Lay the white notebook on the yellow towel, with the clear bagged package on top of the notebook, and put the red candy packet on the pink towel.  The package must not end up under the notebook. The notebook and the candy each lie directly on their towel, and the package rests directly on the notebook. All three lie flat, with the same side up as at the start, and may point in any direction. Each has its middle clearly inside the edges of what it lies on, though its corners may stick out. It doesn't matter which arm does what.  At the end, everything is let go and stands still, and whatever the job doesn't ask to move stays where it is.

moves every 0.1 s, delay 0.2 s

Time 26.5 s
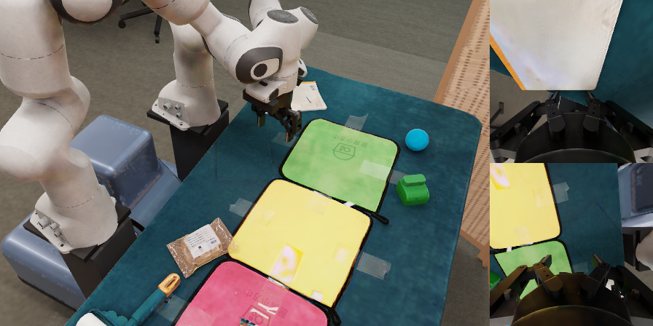C546 R519698463500600500425500566084e435567416 L507725532455589495511500401055e485563525

L517501484499487501500
L518501484500487501500
L519501483500487501500
L519501483499486501500
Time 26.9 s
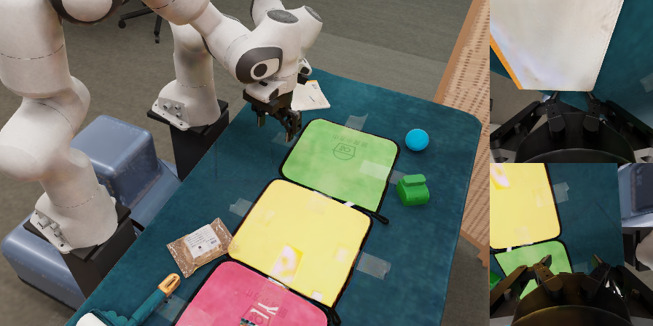C546 R519698463500600500425500566084e435567416 L511725529456589490522500402055e486564525

L520501483499486501500
L520501484499486501500
L520501484499487501500
L521501484499487501500
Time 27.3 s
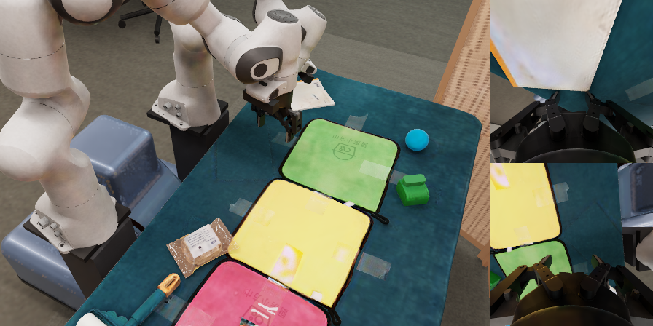C546 R519698463500600500425500566084e435567416 L515725526458589485534500406055e488565525

L521501484499487501500
L521501485499487501500
L521501485499487501500
L521501486499487501500
